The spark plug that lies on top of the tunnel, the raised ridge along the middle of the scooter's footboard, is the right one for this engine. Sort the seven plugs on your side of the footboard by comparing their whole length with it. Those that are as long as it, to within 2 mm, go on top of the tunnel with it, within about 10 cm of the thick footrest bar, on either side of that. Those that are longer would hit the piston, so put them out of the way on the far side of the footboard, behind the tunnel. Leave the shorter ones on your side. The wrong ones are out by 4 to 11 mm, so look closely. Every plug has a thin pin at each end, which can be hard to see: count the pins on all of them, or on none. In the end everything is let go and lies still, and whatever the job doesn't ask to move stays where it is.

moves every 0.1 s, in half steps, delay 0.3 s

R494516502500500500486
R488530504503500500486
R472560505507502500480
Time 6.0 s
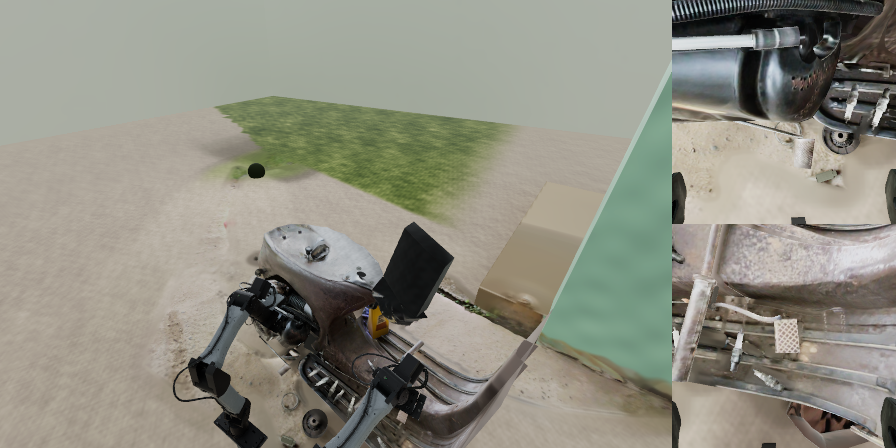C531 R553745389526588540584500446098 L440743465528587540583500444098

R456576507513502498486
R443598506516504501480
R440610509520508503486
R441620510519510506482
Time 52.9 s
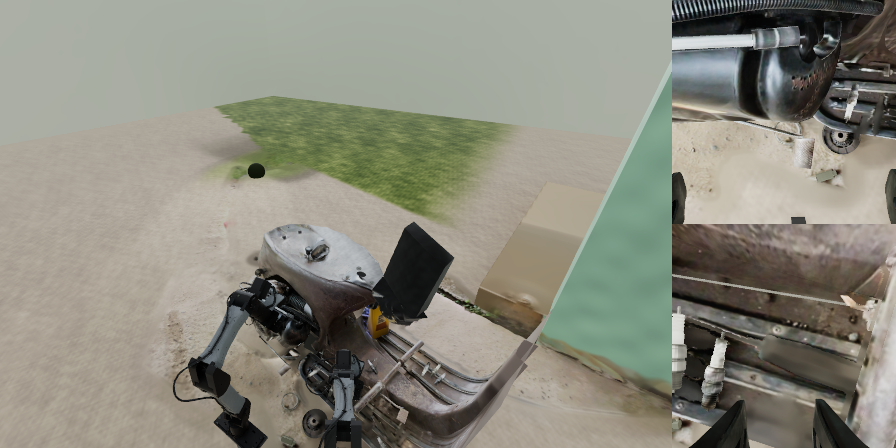C531 R511791424523588541591495459033 L439744465528588540583500444098

R459506574524518493500
R488512573526516496500
R510504562525514497500
R516500550521510495500
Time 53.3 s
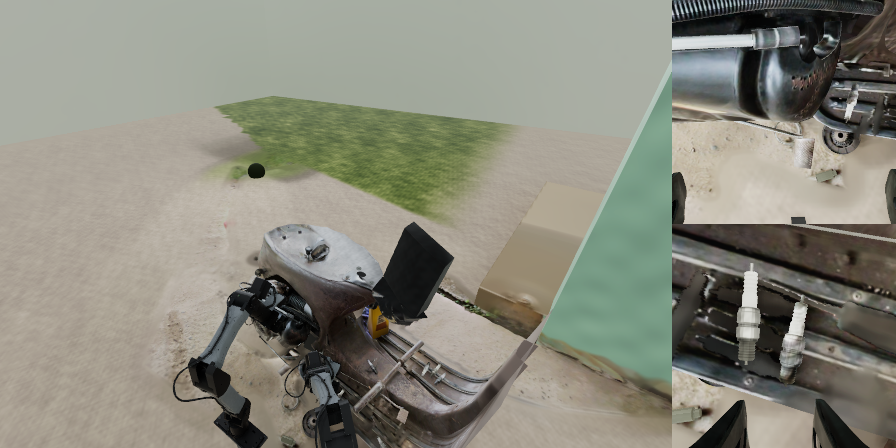C531 R494801429528589537590490458033 L439744465528588540583500444098

R517488534518508494500
R519480523515508494500
R520472520515508494500
R520472520515508494500
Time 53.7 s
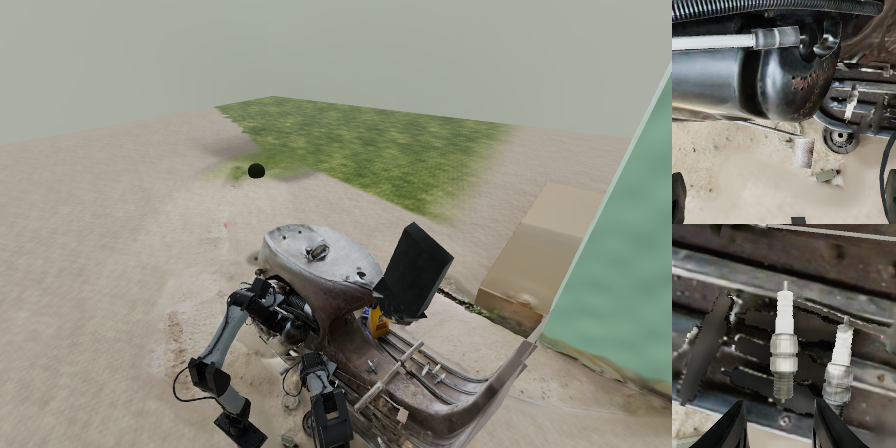C531 R493807434528587541589492456033 L439744465528588540583500444098

R520472520515508494500
R520472520514508495500
R516474516511506495500
R509476513510504497500
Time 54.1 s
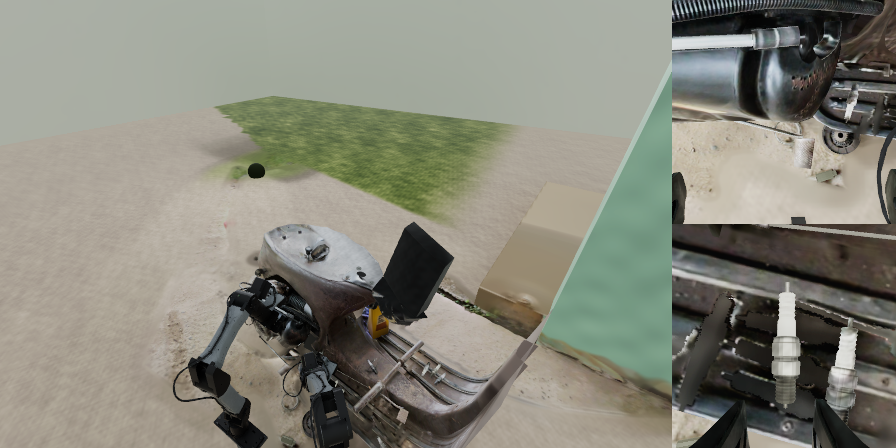C531 R493807435528586542589492455033 L439744465528588540583500444098

R503478510509502499500
R500482507506502501500
R499484506
R498486504
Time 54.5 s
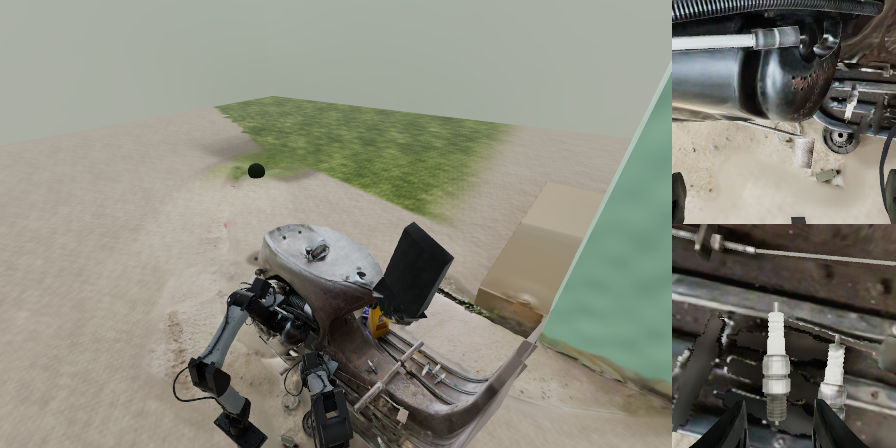C531 R495806436532584543588491453033 L439744465528588540583500444098

R498490504
R498492504
R498496504
R498496504
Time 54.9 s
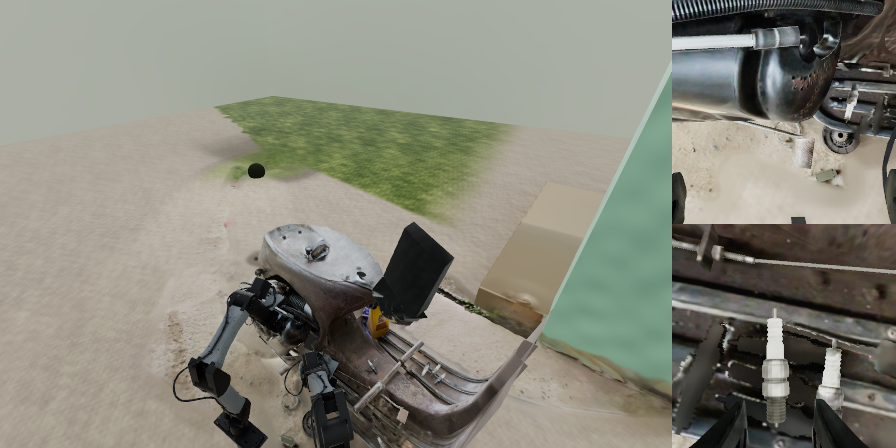C531 R495804437532584545587492452033 L439744465528588540583500444098

R498496504
R498496504
hold
hold
hold
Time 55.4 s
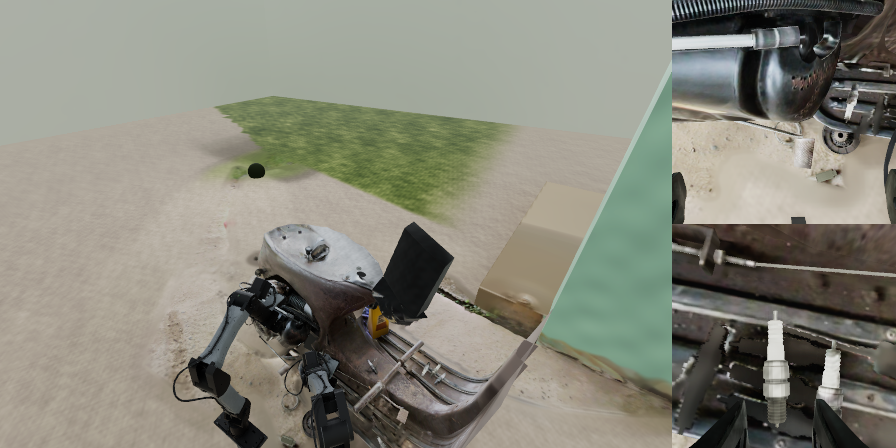C531 R495803437532583545587492452033 L439744465528588540583500444098

hold
R501516504
R505532511
R509552516
R514578512494496499500
R513586501489494498500
R511586487483494497500
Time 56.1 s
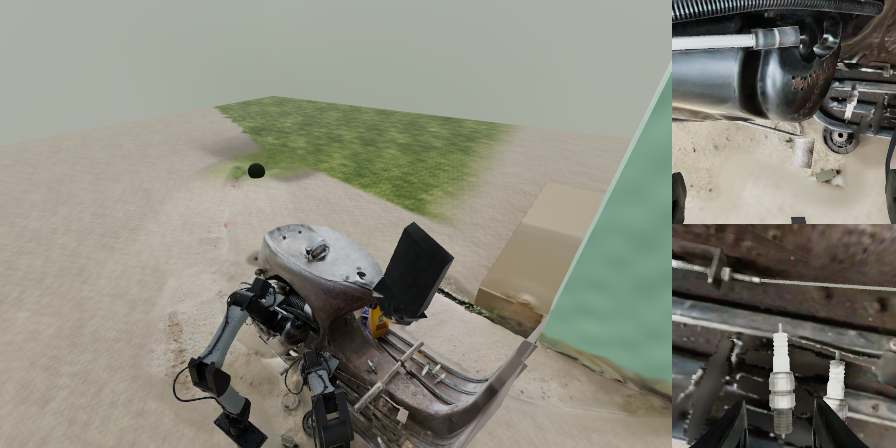C531 R496803440532581549587496450033 L439744465528588540583500444098

R506574481482492496500
R503566480485494496500
R501554477486494498500
R501550474486494498500
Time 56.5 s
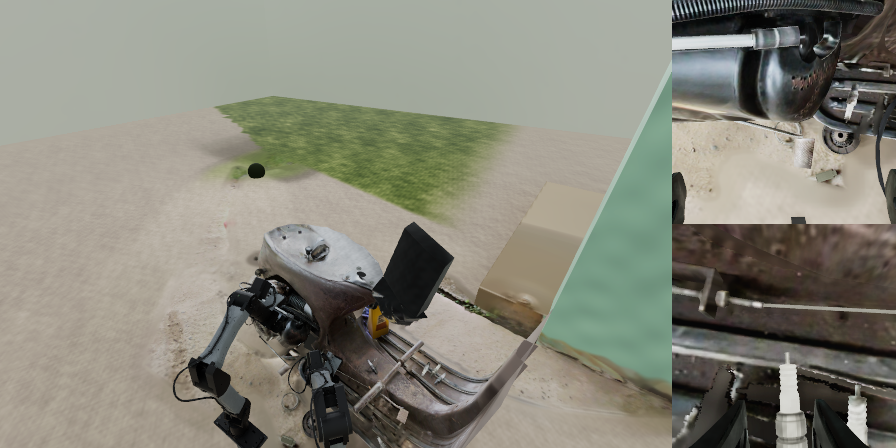C531 R498809444532581549586497450033 L439744465528588540583500444098

R503548473486494498500
R501548474486494498500
R501548474486494498500
R501546474486494498500
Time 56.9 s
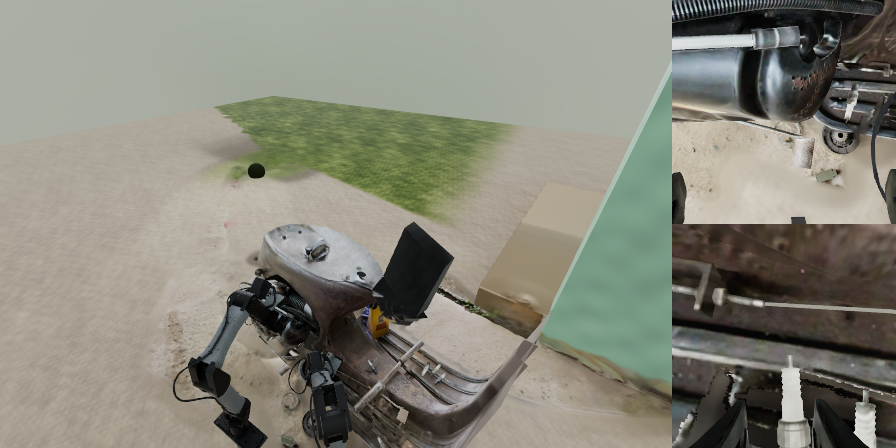C531 R498810445531581550587497450033 L439744465528588540583500444098

R501538477488496497500
R499522488493496497500
R499508496
hold
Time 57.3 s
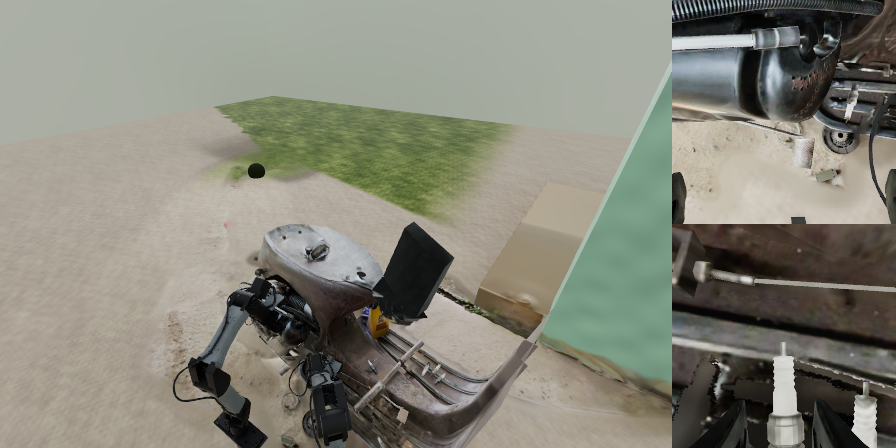C531 R498815442531583546587494452033 L439744465528588540583500444098

hold
hold
hold
R500500500500500500474
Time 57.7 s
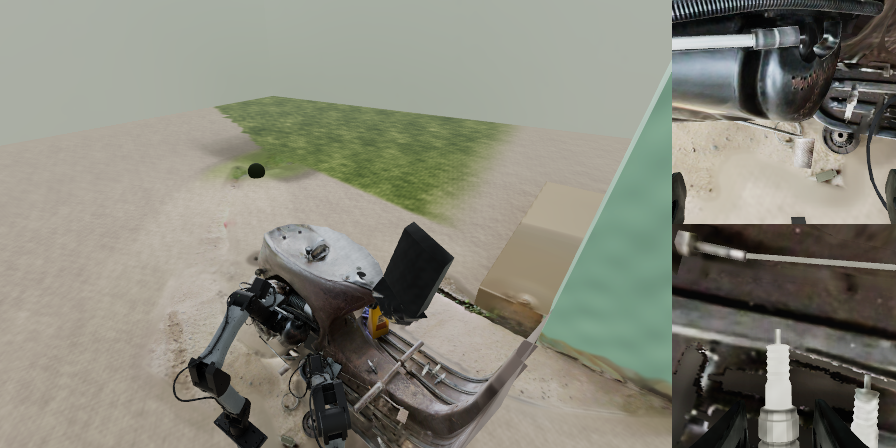C531 R498816441531583545588493453033 L439744465528588540583500444098

R500500500500500500474
R498500501500500500488
R500500500500500500488
R500500500500500500488
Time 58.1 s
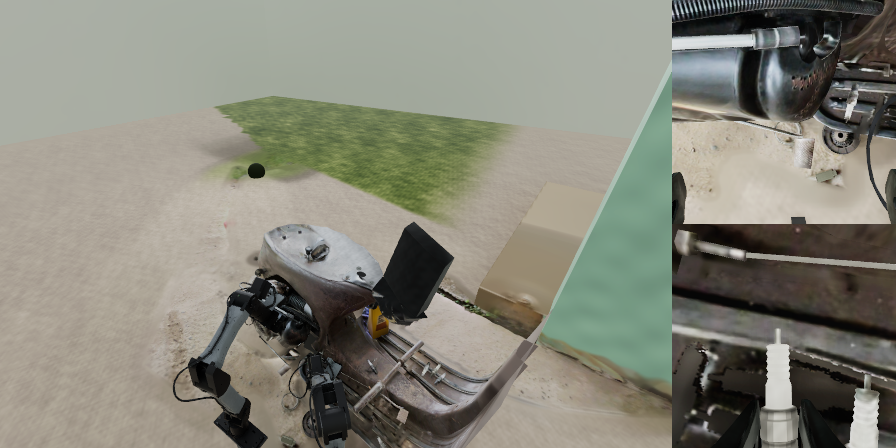C531 R498816441531583545588493453020 L439744465528588540583500444098

R498486511
R498472521
R498448521
R497422524
R497416524510502503490
R496412525515502504490
R496422525518502504490
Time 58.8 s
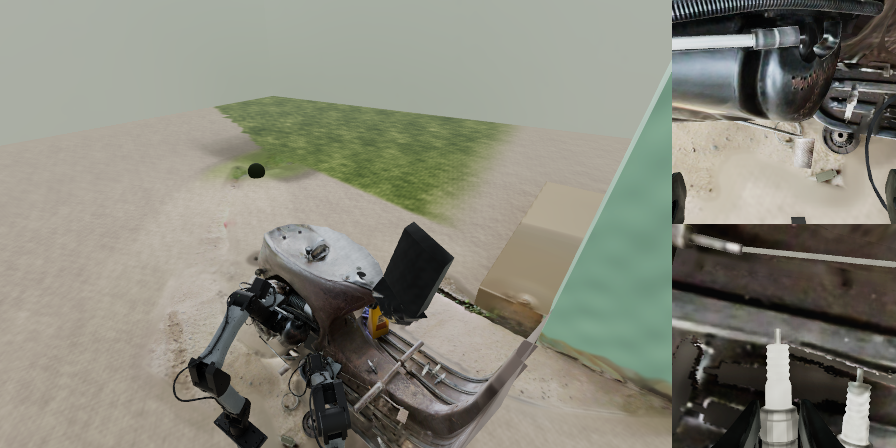C531 R499815440532586540588488454020 L439744465528588540583500444098

R496434525515502504490
R497446524515502504490
R496448525515502504490
R496450525515502504490
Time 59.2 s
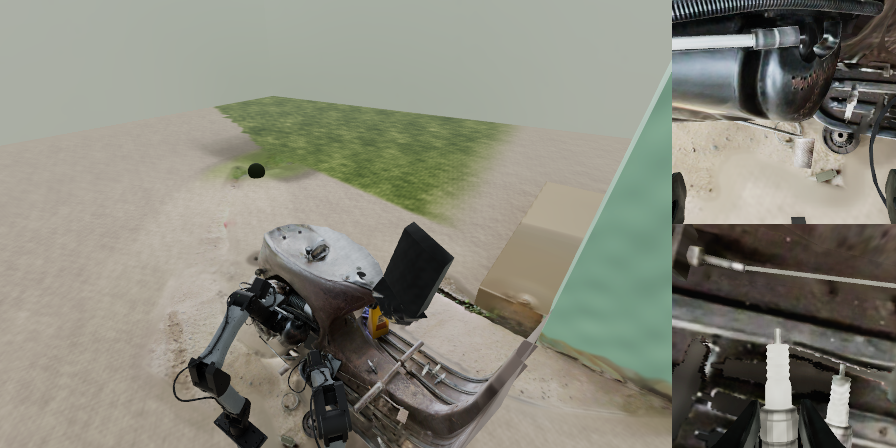C531 R498810440532586540588488454020 L439744465528588540583500444098

R496450525515502504490
R498456521512502503490
R499470513508502501490
R502488503
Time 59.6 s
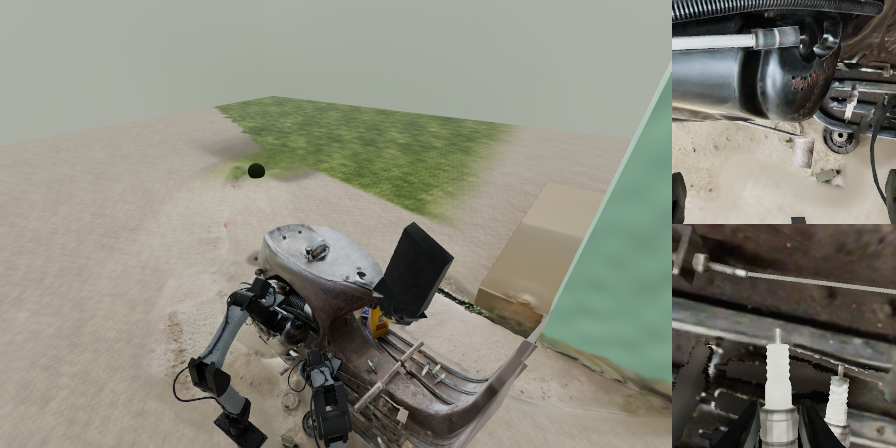C531 R498807441532585542588490454020 L439744465528588540583500444098

hold
hold
hold
R518490497
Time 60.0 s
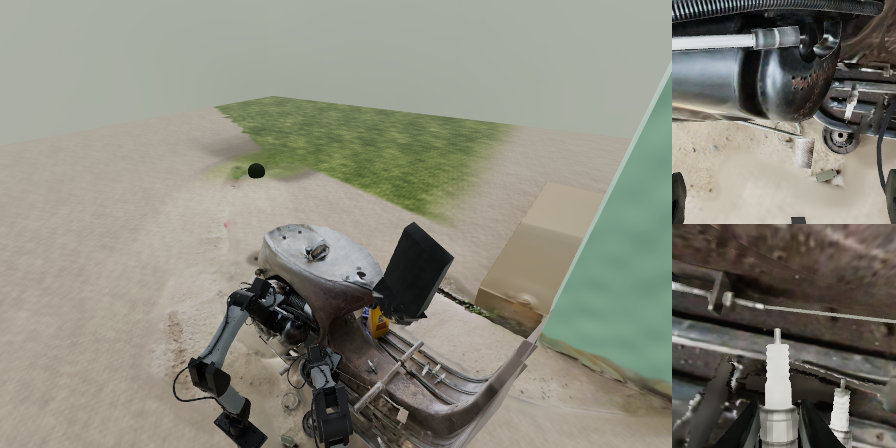C531 R498804443531583545588493453020 L439744465528588540583500444098

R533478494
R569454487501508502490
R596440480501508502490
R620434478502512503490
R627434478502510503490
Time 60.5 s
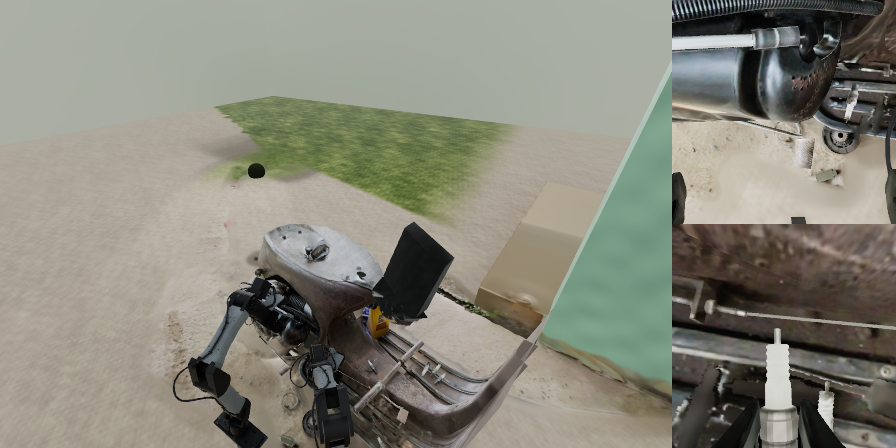C531 R503801442533584544586493449020 L439744465528588540583500444098

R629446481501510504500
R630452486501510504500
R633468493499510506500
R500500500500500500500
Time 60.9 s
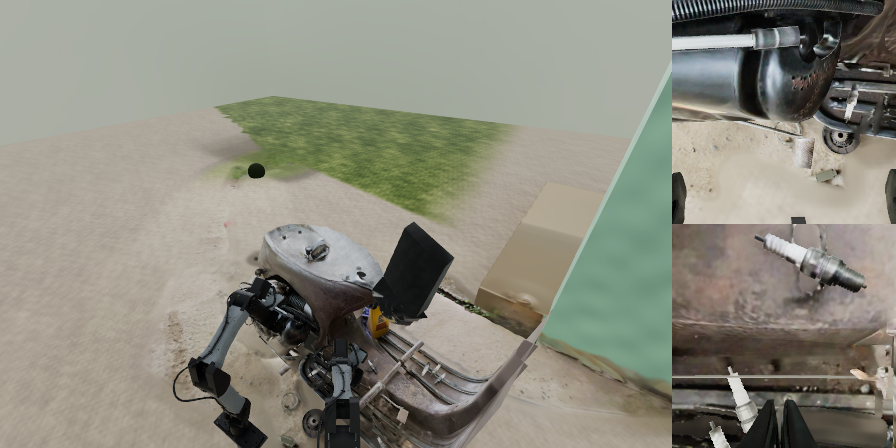C531 R527788438538583542578496437006 L439744465528588540583500444098

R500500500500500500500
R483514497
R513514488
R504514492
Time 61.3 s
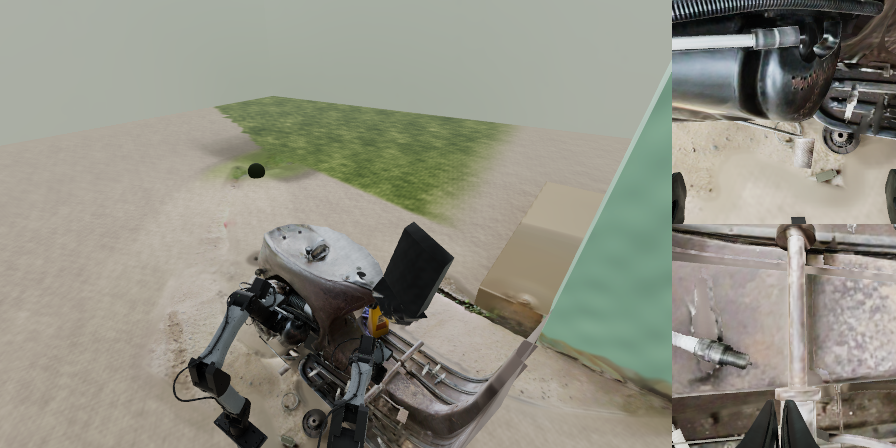C531 R538782438539582542574499433006 L439744465528588540583500444098

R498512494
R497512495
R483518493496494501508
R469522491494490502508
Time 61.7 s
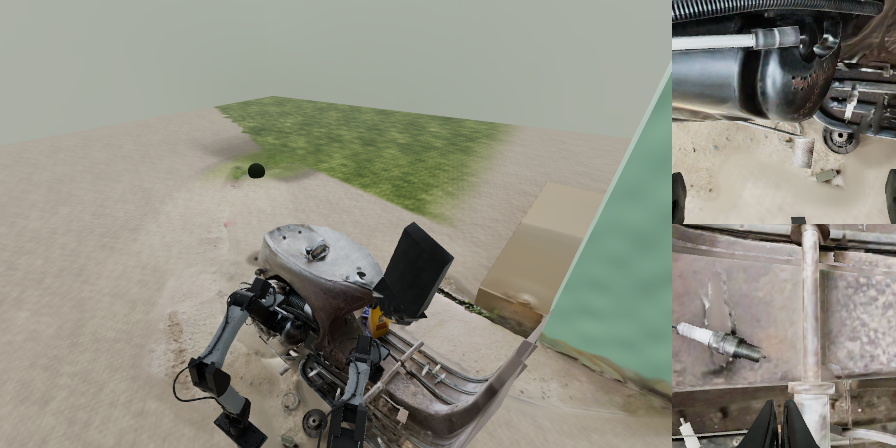C531 R541782437540582541573499431006 L439744465528588540583500444098

R438532483491476504513
R408540482487462507509
R386550481484446509513
R377554483481436508510
R385568487481438508508
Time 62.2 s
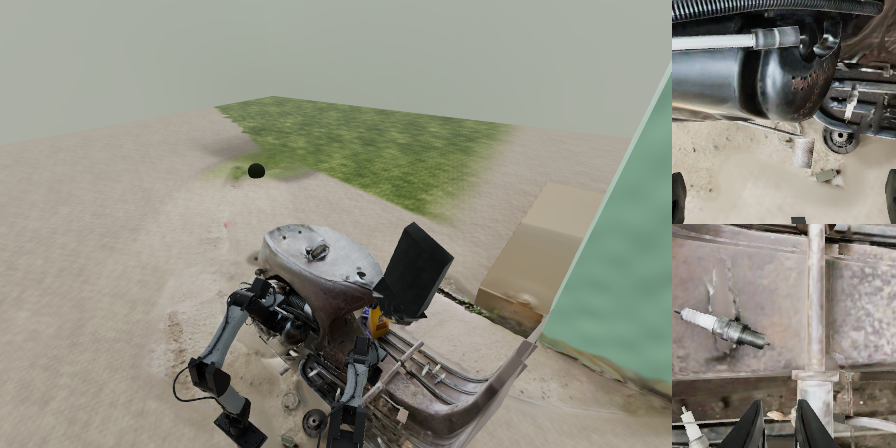C531 R535783435537583542577498436021 L439744465528588540583500444098

R397576493484442509500
R428588500487458507500
R454598504488470504500
R472598503487482502500
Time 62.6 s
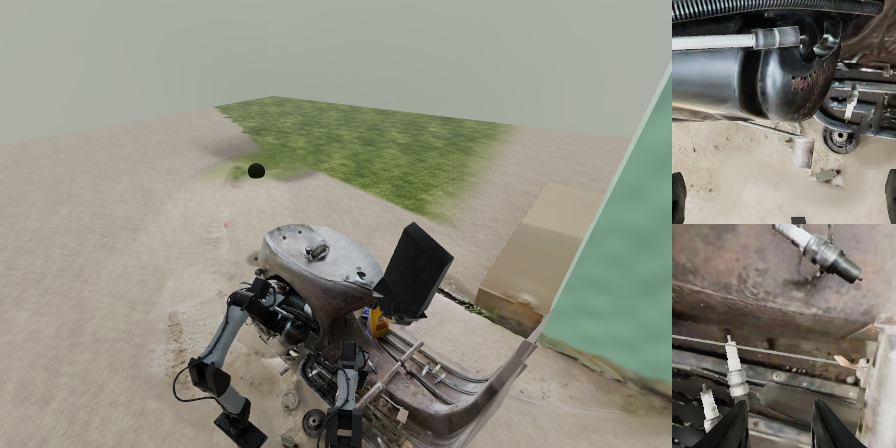C531 R518790434521586546592499460033 L439744465528588540583500444098

R480594497484486502500
R481568491487490502500
R482550488487490502500
R483542487490490503500
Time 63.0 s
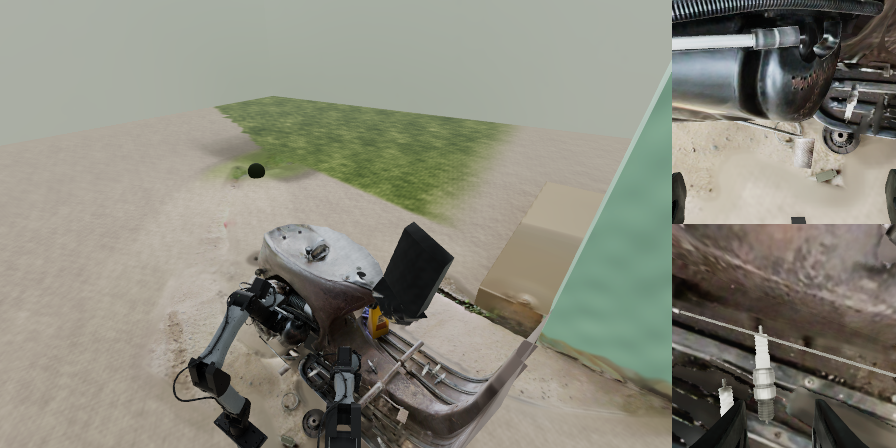C531 R515799437517586548595499468033 L439744465528588540583500444098

R483540487490492503500
R483540487490492503500
R485542486488492501500
R487534489491492501500
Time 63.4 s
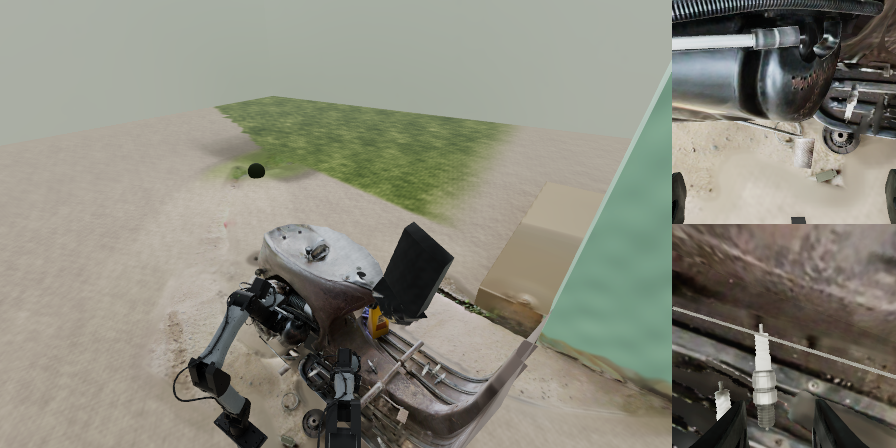C531 R515800437517586547595499468033 L439744465528588540583500444098

R491520494496494501500
R496506498
hold
hold
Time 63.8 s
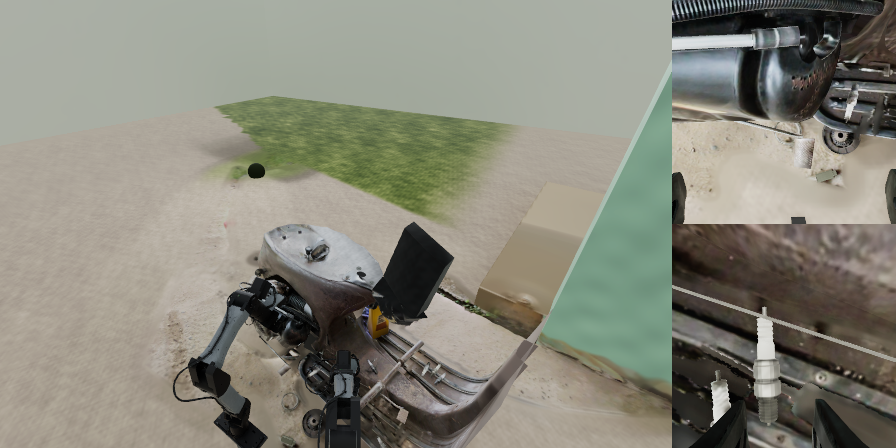C531 R514805436515589544596498471033 L439744465528588540583500444098

hold
hold
R499512508
R497524517503502500500
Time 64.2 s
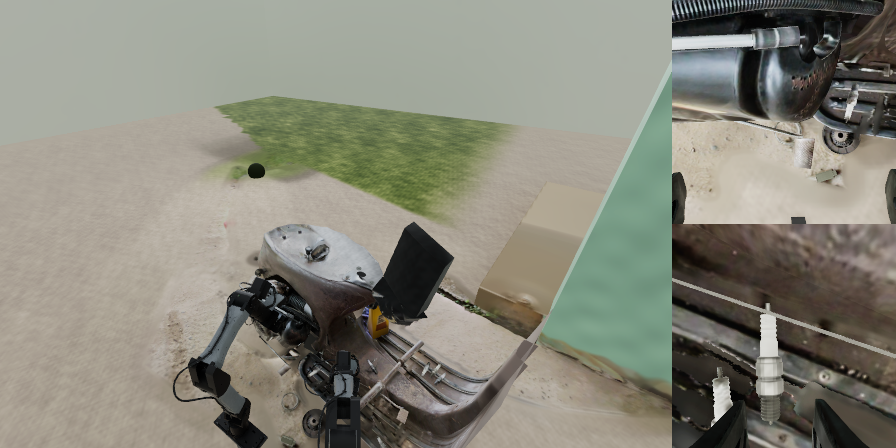C531 R513805435514589544596498472033 L439744465528588540583500444098

R498542521
R501554519
R502548513
R503540508
R503526505
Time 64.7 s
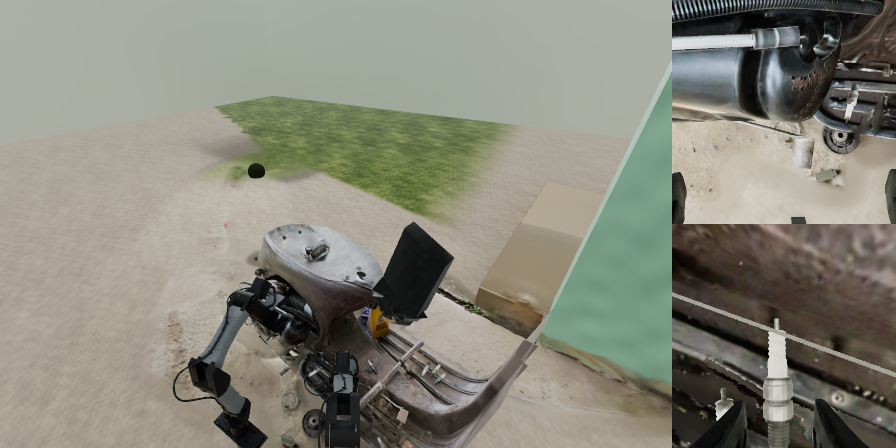C531 R513810440514588546596499473033 L439744465528588540583500444098

R505518504
R503510500
R504506499
R504502499
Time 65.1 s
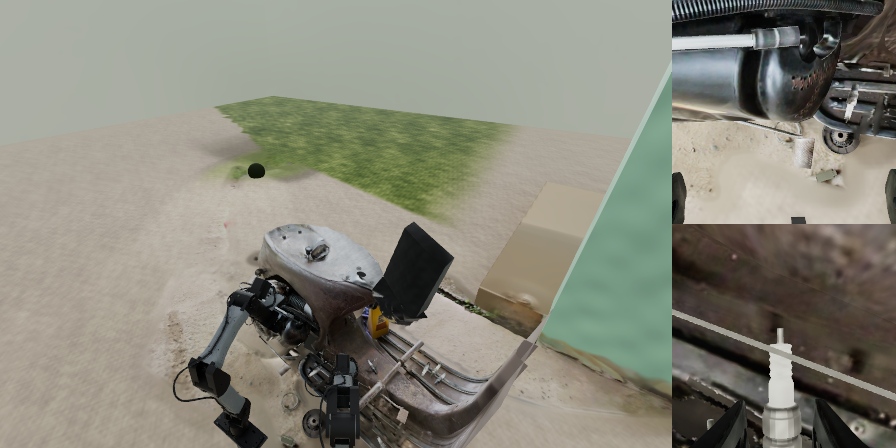C531 R513816441514588545596499473033 L439744465528588540583500444098

R504502499
R504502499
R504502499
R504502499
R504502499
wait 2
R503500500501502502474
R500500500501500502474
R500500500500500500488
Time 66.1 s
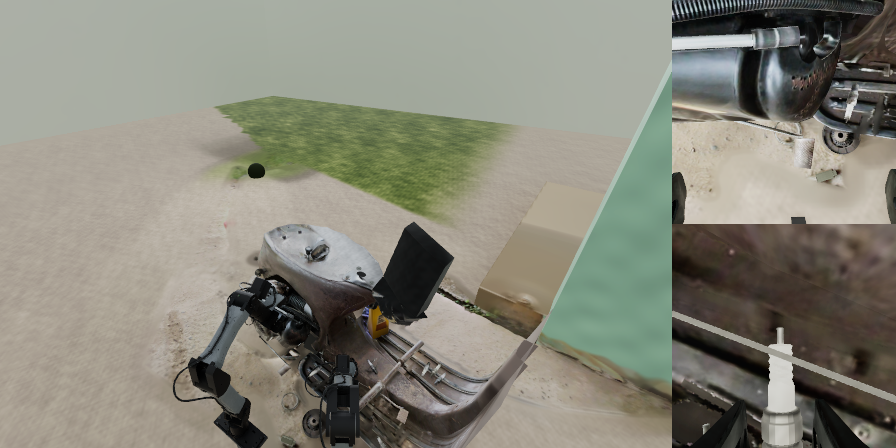C531 R513816441514588545596499472033 L439744465528588540583500444098

R500500500500500500488
R500500500500500500488
R497490502
R495480503
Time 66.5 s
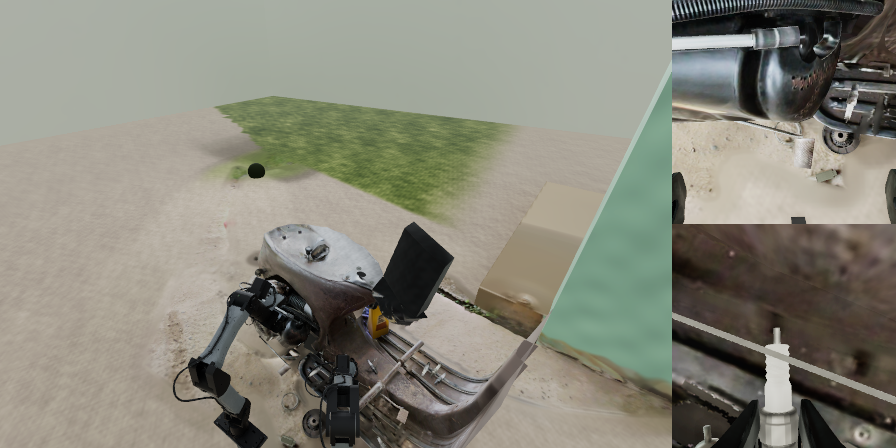C531 R513816441514588545596499472020 L439744465528588540583500444098

R490460490
R486438478
R484430477
R481430484510498500490
R489452491509500499490
R492470496506500498490
R496478498
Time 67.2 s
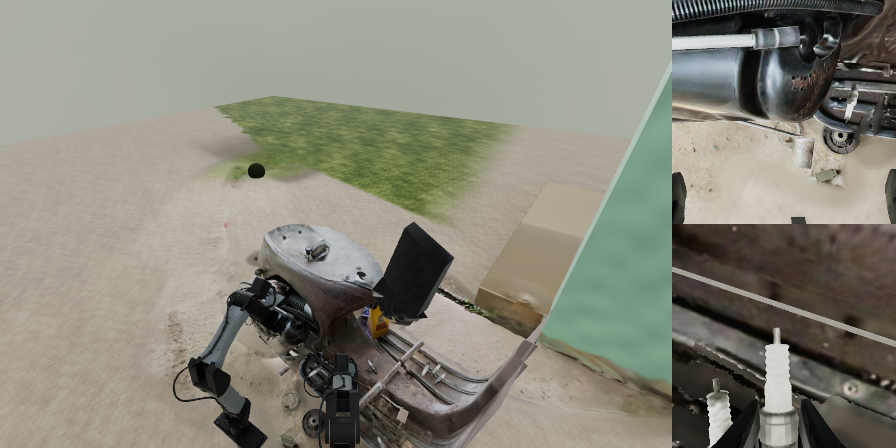C531 R511811436513589543596499472020 L439744465528588540583500444098

R497478500
R498476501
R498476501
R500478503
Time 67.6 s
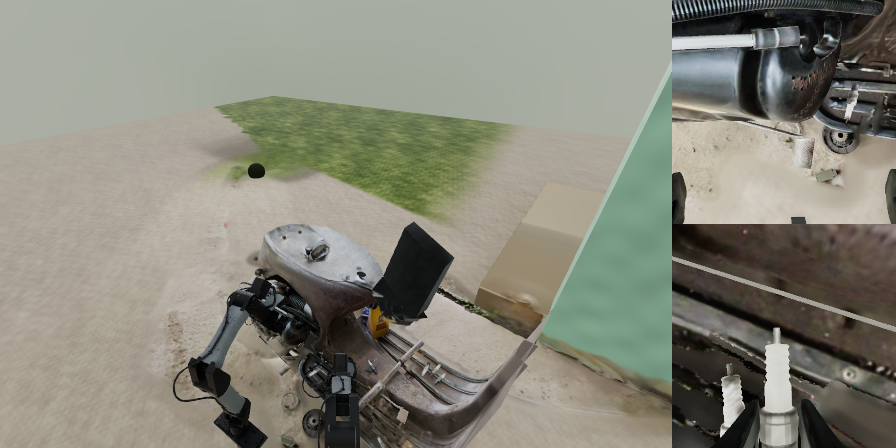C531 R510810435513589543596500472020 L439744465528588540583500444098

R500486503
R501494502
hold
hold
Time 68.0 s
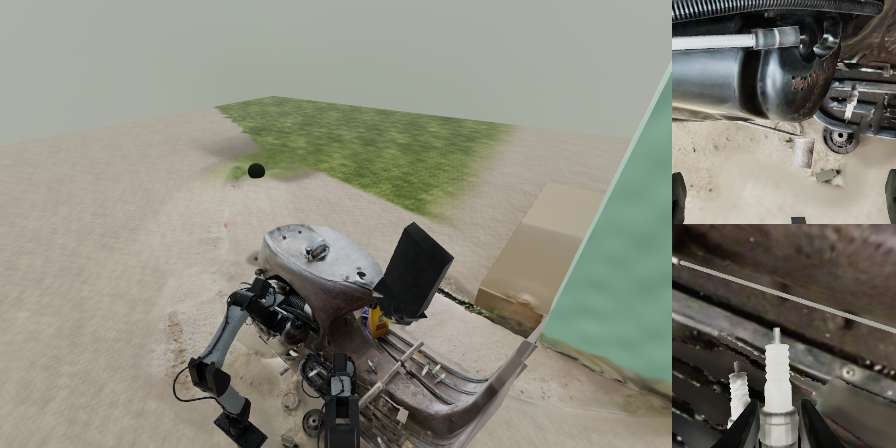C531 R510807435513588545596500472020 L439744465528588540583500444098

hold
hold
R506482498501502502490
R513466493501504502490
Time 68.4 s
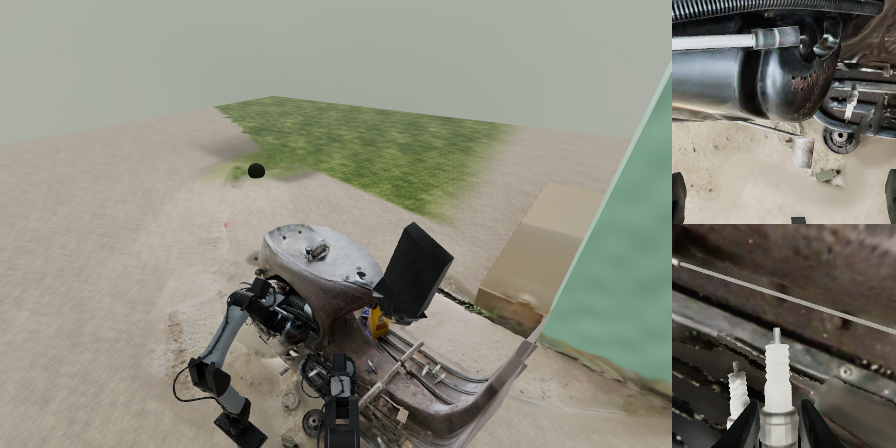C531 R510807435514588545596499472020 L439744465528588540583500444098

R540430494503514500490
R563402499506522501490
R601386514513532501490
R620386520514538500490
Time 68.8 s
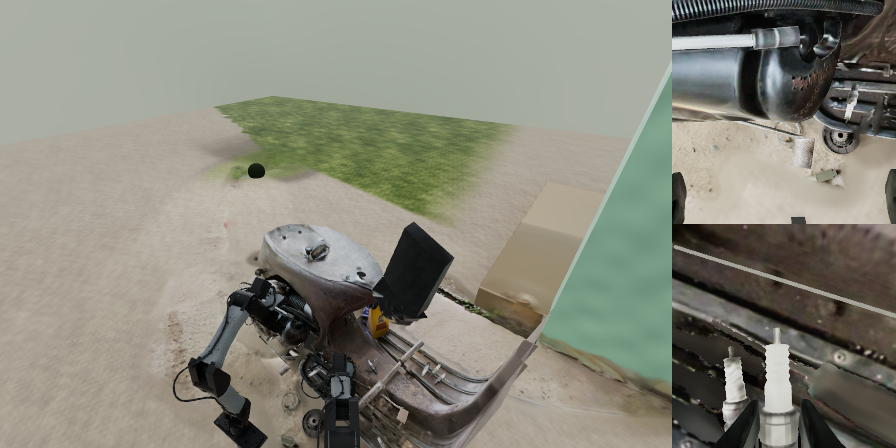C531 R511805431514591540596498471020 L439744465528588540583500444098

R635414524512542499490
R643436528509542499490
R649470533506542498490
R652502534500540500490
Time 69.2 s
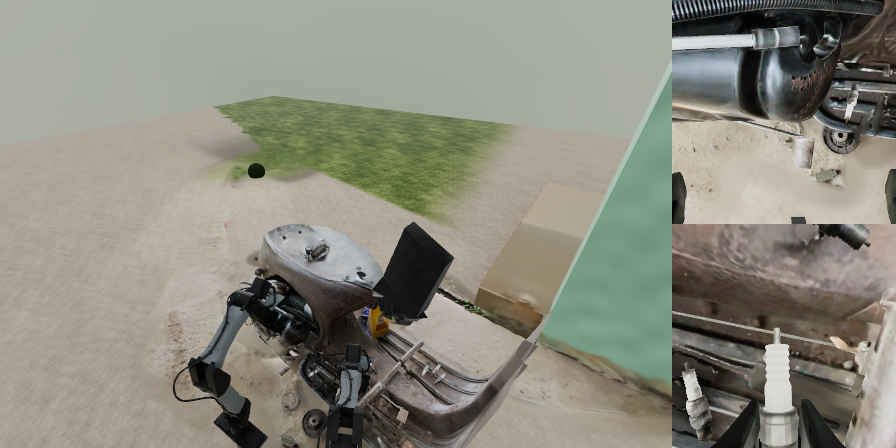C531 R528789431522589539588499453020 L439744465528588540583500444098

R638528531498532501490
R624538529500526500490
R586550524502516499490
R557554521502508499490
